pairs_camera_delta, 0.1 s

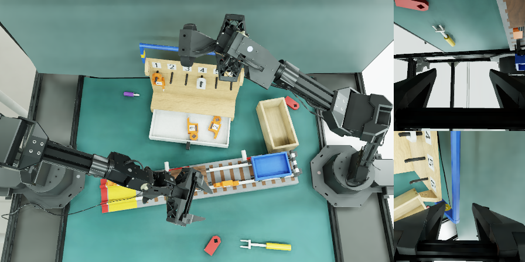R 84 -206 808, 4 -19 98, 10 -98 -20, 34. L 22 207 875, 72 42 55, 27 -90 34, 67. Camera 1035, 1 -33 -94

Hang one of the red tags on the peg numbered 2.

R: position x=+0 y=+0 z=+0 rotation rx=+0.0 ry=+0.0 rz=+0.1 grip=+1 | L: position x=+0 y=+32 z=+11 rotation rx=+1.5 ry=-2.8 rz=+6.6 grip=+2
